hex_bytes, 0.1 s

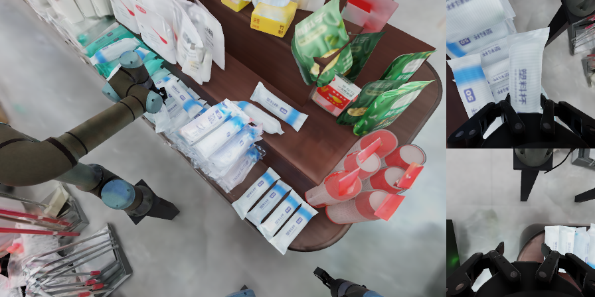R 346 947 -183, 0 100 0, -71 0 70, 88. L -378 914 598, 0 100 0, -92 0 -39, 67. Camera 1188, -4 93 36, 100 5 0

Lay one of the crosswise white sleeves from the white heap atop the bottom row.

8008008008008008000008038127DA7F2807836B0C
